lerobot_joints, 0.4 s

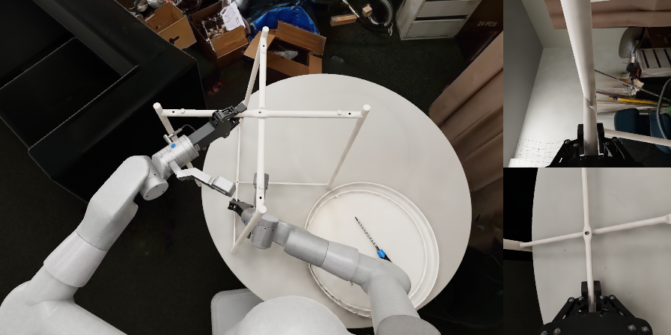R joints 33 15 -66 -92 96 3 -60, 462 67 31, 60 29 -74, -13 -88 -45, 7. L joints -81 54 76 -98 2 -17 -2, 536 29 484, 51 -86 8, 5 -7 -100, 16. Camera 128 49 1113, 39 -4 -92, -11 -99 0
{"right_j1.pos": 32.8, "right_j2.pos": 15.1, "right_j3.pos": -65.5, "right_j4.pos": -91.7, "right_j5.pos": 96.3, "right_j6.pos": 2.9, "right_j7.pos": -59.7, "right_grip.pos": 10, "left_j1.pos": -81.4, "left_j2.pos": 54.0, "left_j3.pos": 76.5, "left_j4.pos": -98.2, "left_j5.pos": 2.0, "left_j6.pos": -17.1, "left_j7.pos": -2.3, "left_grip.pos": 23}

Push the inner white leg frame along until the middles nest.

{"right_j1.pos": 32.1, "right_j2.pos": 17.2, "right_j3.pos": -65.0, "right_j4.pos": -93.2, "right_j5.pos": 96.5, "right_j6.pos": 2.7, "right_j7.pos": -59.2, "right_grip.pos": 0, "left_j1.pos": -82.1, "left_j2.pos": 53.2, "left_j3.pos": 76.7, "left_j4.pos": -99.0, "left_j5.pos": 2.1, "left_j6.pos": -15.2, "left_j7.pos": -4.0, "left_grip.pos": 0}
